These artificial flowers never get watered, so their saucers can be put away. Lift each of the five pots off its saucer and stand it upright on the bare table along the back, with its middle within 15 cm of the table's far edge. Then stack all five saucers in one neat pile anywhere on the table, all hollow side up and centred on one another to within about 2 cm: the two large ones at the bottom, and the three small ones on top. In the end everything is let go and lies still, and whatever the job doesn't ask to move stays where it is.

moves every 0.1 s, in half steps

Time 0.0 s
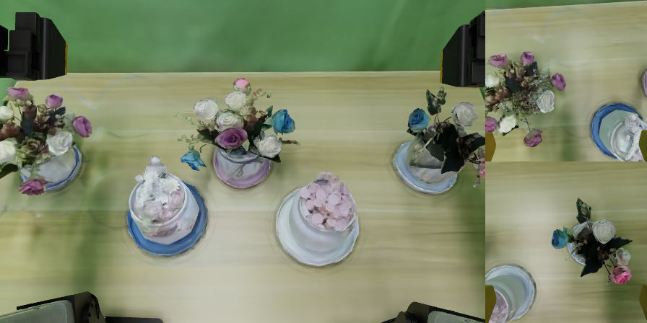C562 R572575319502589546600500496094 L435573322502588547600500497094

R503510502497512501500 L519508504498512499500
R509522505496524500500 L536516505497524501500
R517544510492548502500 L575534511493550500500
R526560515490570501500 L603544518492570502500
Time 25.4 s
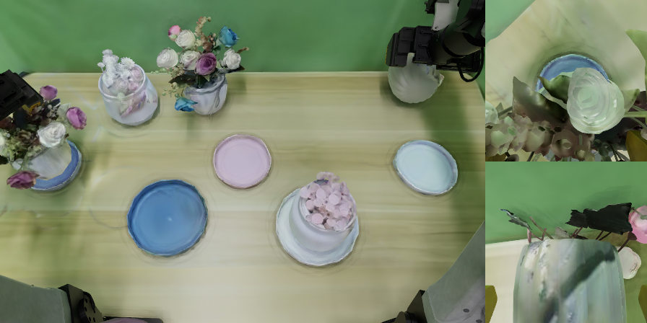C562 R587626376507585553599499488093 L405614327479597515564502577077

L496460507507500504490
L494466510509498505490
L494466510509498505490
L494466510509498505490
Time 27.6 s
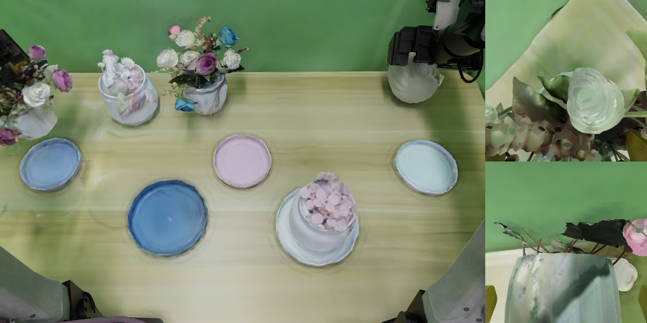C562 R588627378507582556599498489093 L398607347477595522571501570077

R496568500489496503500 L501536626494546494490
R494568499489496503500 L509534604494542494490
R494562499489496503500 L515548573494534494490
R493556496489496503500 L517562558496526495490
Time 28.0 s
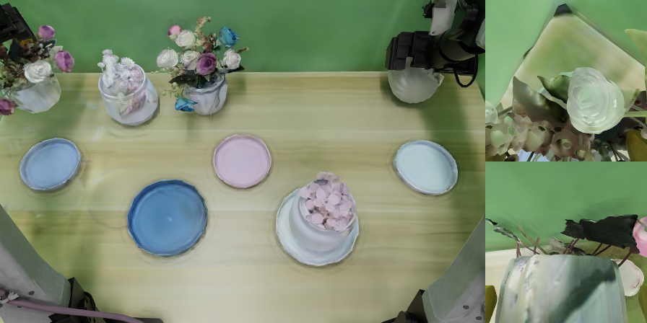C562 R589630378507583556599498490093 L395609362480595524581502559077

R493550496491498504500 L520572537494520494490
R493546496491498504500 L520574530497516494490
R493546496491498504490 L523572520495514493490
R493544496491498504490 L527580509491512492490
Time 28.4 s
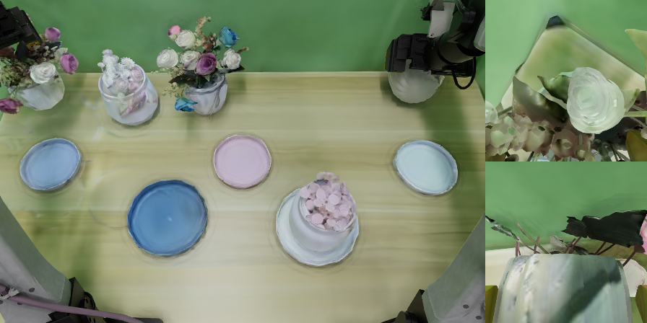C562 R588632378506583556600499490087 L394614366479594527582502557077

R495538497491498504495 L529574503489512491490
R498534496490500501500 L529564503489512491490
R498532496492500502500 L529554503491512492490
R497532494492500502500 L528552504491510492490
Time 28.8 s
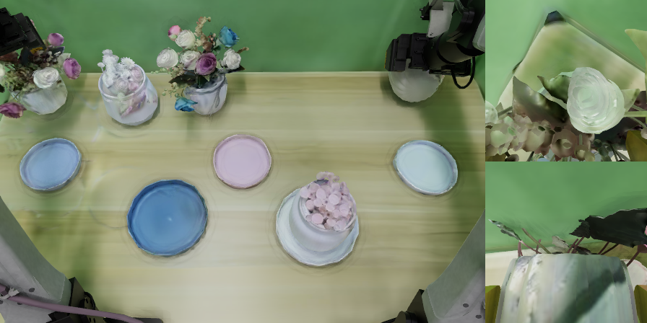C562 R588632379506583556600499491085 L394616365480594527583502556077

R496532491490500501500 L528552504492510491490
R496532491490500501500 L528550504492510491490
R498532492490500501500 L524542502491508492518
R496532491490500501500 L516526500494506494518
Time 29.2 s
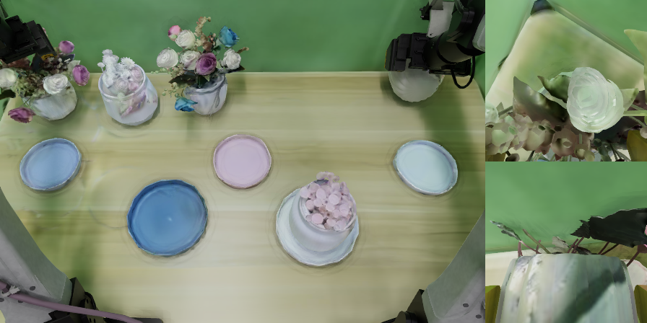C562 R588632379506583556600499491085 L397621366483595525585501553086

R496532491490500501500 L507510500498502496516
R497532489490500501500 L501506498
R497532489490500501500 L502474501503500502500
R497532489490500501500 L500442504510500503500
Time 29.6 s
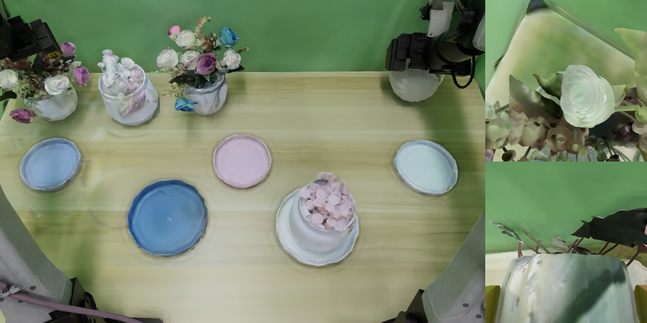C562 R588632379506583556600499491085 L397621366484596525585501553094

R497532489490500501500 L507404492511500504500
R497532489490500501500 L513370482515500506500
R497532489490500501500 L516364477518500508500
R497532489490500501500 L514370480524500511500
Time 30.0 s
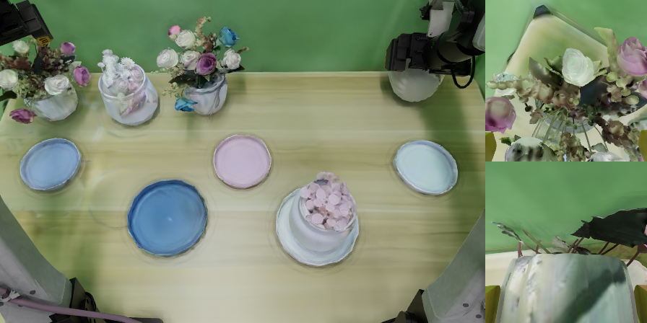C562 R588632379506583556600499491085 L399607364483594529585500552094

R497532489490500501500 L509416464516492505460
R497532489490500501500 L506460446506484497460
R497532489490500501500 L502518413495472481468
R497532489490500501500 L495556393490460469486
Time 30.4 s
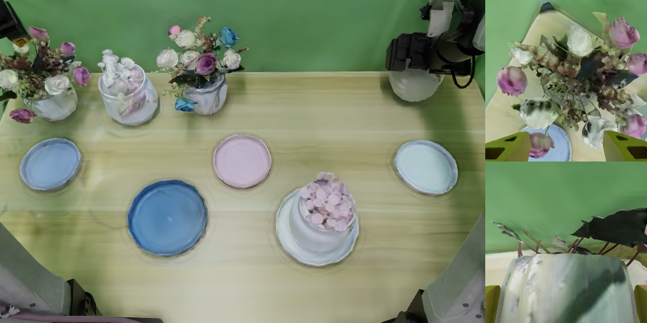C562 R588632379506583556600499491085 L402603355483594529583497556044

R497532489490500501500 L488576377492450461493
R497532489490500501500 L486580372494446458500
R497532489490500501500 L492578370498444455500
R497532489490500501500 L497578373502444453500
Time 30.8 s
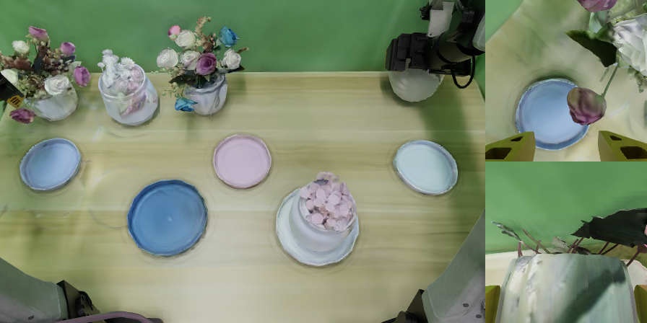C562 R588632379506583556600499491085 L399619334497598521563486576040

R497532489490500501500 L503572391504452456500
R497532489490500501500 L507568407506458462500
R497532489490500501500 L511560441506472473500
R497532489490500501500 L512556463504482481500
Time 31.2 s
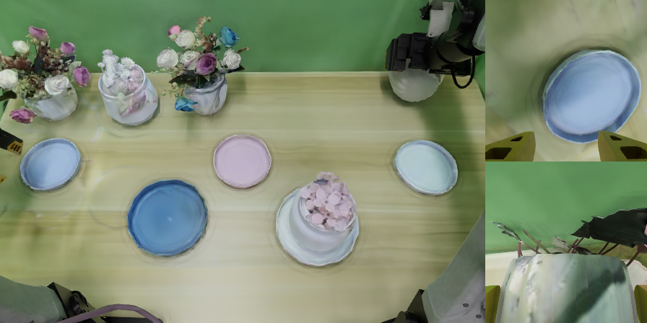C562 R588632379506583556600499491085 L399632320509597522544476587040

R497532489490500501500 L510532483504490489500
R497532489490500501500 L507514488502492492500
R497532489490500501500 L501504491501492494500
R497532489490500501500 L499500490500492496500
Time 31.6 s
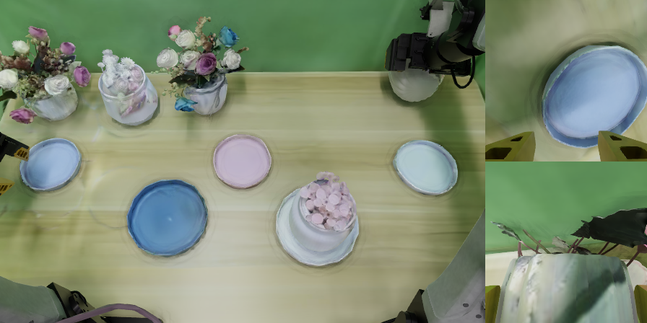C562 R588632379506583556600499491085 L400635319512597523543474587040

R497532489490500501500 L499502490500492496500
R497532489490500501500 L499502490500492496500
R497532489490500501500 L501500491499494497500
R497532489490500501500 L500498496
